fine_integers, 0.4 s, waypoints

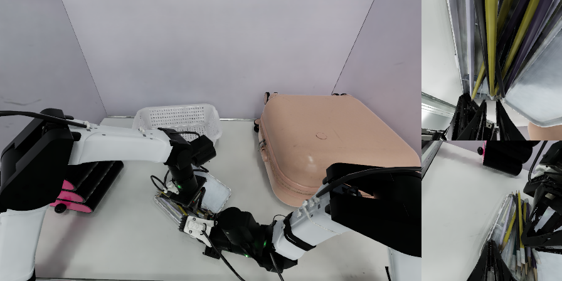R 171 52 26, 37 80 -48, 92 -24 31, 0. L 231 49 49, -14 -22 -97, 88 -47 -2, 14. Camera -88 6 601, 75 0 -66, 2 -100 2
17103,5212,2586,-17636,-16373,-13257,0,23081,4889,4861,25710,15458,-3524,1379

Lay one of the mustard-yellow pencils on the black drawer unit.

17103,5101,2337,-17722,-16556,-13030,0,22681,4524,3380,25674,15459,-3556,1301
